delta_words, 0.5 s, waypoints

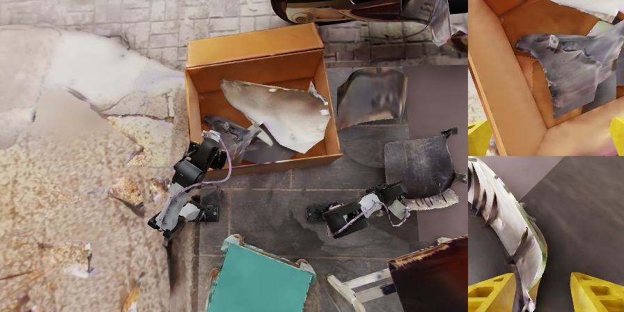R 607 1397 31, 68 71 -19, -58 35 -74, 41. L -185 1100 233, 6 84 54, 95 12 -29, 89. Camera 1443, -8 98 18, 100 8 0

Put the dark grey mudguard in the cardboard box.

R right 12 down 3 near 1 tipright 1 open 1 L right 0 open 1
